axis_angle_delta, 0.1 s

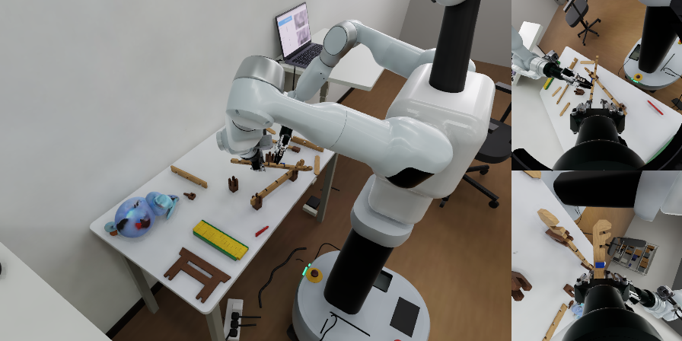R 451 -34 146, -21 87 -45, -48 31 82, 34. L 466 43 182, 5 -56 -83, -55 67 -49, 26. Camera -2 800 962, 41 -62 -67, -84 -55 0

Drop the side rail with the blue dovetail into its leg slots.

right position: -0.1 0.5 -0.3; rotation: -0.09 0.45 0.89 3.5; gripper: 0.0
left position: 0.0 0.0 0.0; gripper: 2.6
